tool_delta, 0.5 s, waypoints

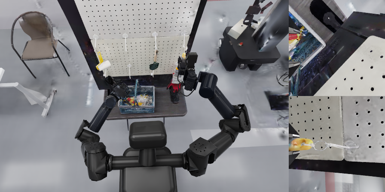R 214 796 658, -4 27 96, 100 3 3, 22. L -194 1112 637, -10 81 57, 71 -34 61, 49. Camera 1400, -2 89 46, 100 2 0

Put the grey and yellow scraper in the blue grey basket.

R341419547501477540478 L602520360487546532506
